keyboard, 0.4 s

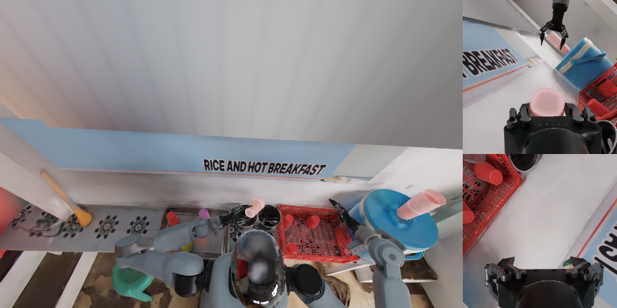R 547 844 378, -8 53 84, -57 -71 40, 101. L 148 969 400, 95 -10 29, 28 70 -66, 59. Camera 1312, 2 76 65, 100 -3 0

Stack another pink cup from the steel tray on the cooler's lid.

R> a27 f18 w5 k2 q3 j7 L> d47 r10 s4 i5 e2 l2 x41
